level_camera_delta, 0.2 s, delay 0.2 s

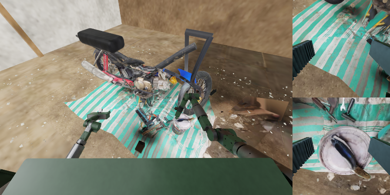R 319 883 505, 0 100 0, 56 0 83, 86. L -391 805 488, 0 70 72, 100 -2 2, 86. Base. Camera 1181, 0 77 64, 100 0 0

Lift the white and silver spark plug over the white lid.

R500500500500500500500 B518493521
